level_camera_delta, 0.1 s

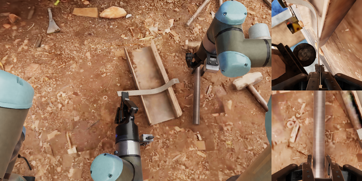R 219 831 439, -10 99 -3, -99 -9 13, 31. L -54 788 320, -8 13 99, -49 86 -15, 4. Camera 867, -2 92 40, 100 2 0

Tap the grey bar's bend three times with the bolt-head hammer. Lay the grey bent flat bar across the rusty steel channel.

R500503500500500500470 L500500500500500500496
